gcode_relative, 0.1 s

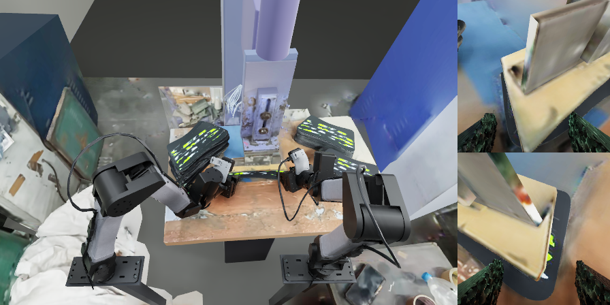R 315 -254 17, 62 43 -65, 48 -87 -11, 58. L 314 -61 16, 73 -52 -44, -53 -84 12, 58. Camera -176 -43 853, 57 -1 -82, -1 -100 0

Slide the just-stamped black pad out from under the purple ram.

T1 G91 G1 X0.1 Y0.3 Z0.0 A-0.2 B0.0 C0.1 S59.3
T2 G91 G1 X0.0 Y0.4 Z0.1 A0.0 B0.0 C0.0 S57.5
